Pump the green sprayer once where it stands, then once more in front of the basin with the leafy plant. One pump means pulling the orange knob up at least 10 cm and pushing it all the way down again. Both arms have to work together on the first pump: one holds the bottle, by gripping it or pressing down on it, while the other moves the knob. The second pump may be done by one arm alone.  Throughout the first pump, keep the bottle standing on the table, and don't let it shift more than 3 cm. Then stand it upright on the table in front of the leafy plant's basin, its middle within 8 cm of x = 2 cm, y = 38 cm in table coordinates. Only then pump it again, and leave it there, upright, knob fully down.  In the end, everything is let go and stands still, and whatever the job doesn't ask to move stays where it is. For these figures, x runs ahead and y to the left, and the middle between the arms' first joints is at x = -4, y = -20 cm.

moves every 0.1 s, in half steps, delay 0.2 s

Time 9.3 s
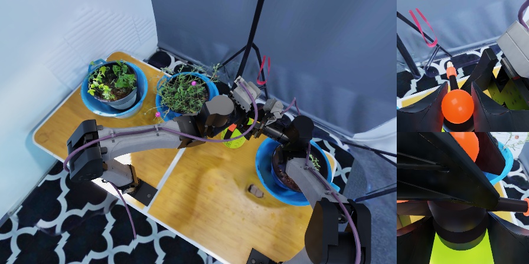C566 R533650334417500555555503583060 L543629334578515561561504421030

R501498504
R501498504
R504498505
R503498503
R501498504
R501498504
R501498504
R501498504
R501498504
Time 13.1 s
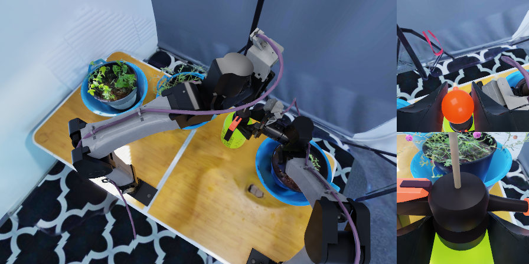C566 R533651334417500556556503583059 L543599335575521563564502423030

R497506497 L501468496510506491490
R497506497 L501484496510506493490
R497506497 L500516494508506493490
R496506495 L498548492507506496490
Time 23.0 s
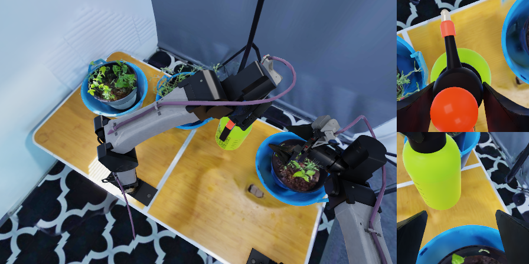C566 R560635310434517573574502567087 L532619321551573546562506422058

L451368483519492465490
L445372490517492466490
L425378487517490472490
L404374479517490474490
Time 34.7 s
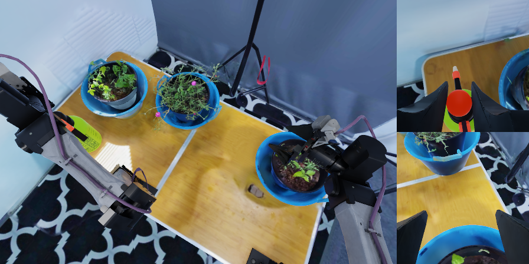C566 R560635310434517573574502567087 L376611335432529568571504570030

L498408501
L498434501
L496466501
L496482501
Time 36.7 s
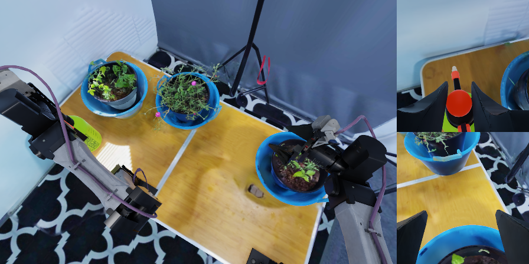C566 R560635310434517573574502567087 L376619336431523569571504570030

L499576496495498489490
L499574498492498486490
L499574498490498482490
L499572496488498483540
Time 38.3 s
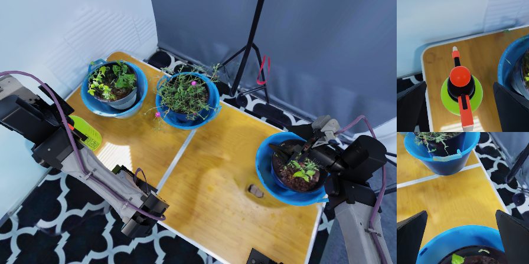C566 R560635310434517573574502567087 L384617328432529567571503570087

L513494481
L511496486
L511498488497500497500
L511500488
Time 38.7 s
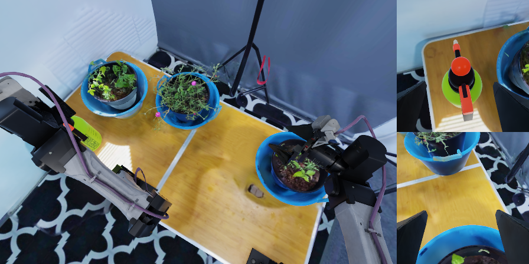C566 R560635310434517573574502567087 L387616325432531567571502570087

L512498486
L512498484
L509498489
L507500494
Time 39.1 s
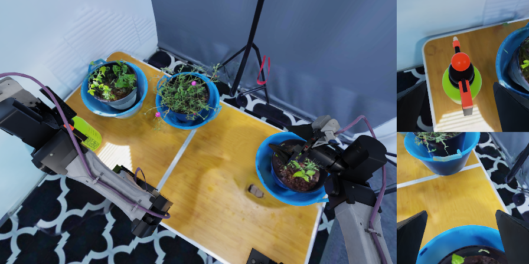C566 R560635310434517573574502567087 L389615323433532567571503570087

L503504495
L503506495
L503506495
L503506495
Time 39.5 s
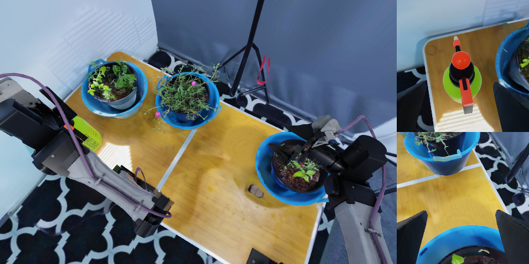C566 R560635310434517573574502567087 L389614323433532567571503570087

L503506495
L503506495
L501504498
L501504498
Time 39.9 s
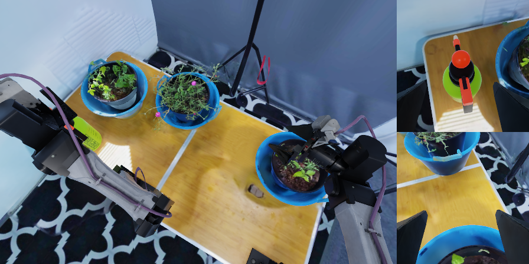C566 R560635310434517573574502567087 L389615322433532567571503570087

L501504498
L501504498
L501504498
L501504498
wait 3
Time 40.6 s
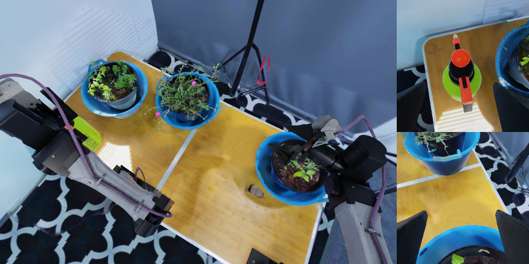C566 R560635310434517573574502567087 L390615322433533567571503570087

hold
hold
hold
hold
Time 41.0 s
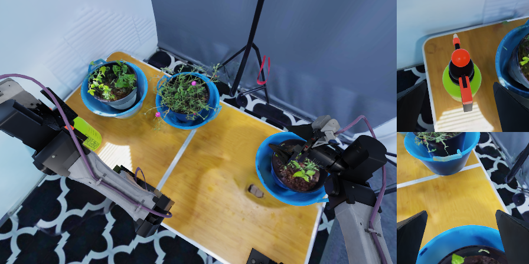C566 R560635310434517573574502567087 L390615322433533567571503570087

hold
hold
hold
hold
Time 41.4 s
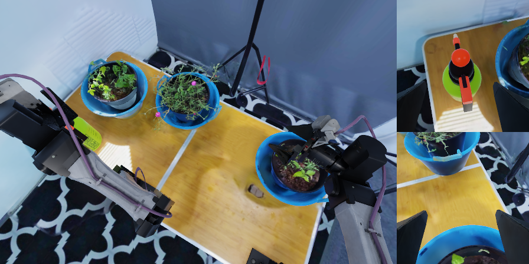C566 R560635310434517573574502567087 L390615322433533567571503570087

hold
hold
hold
hold
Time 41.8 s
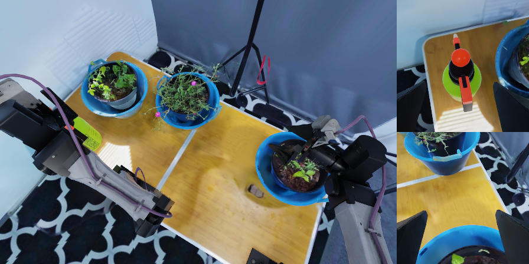C566 R560635310434517573574502567087 L390615322433533567571503570087

done
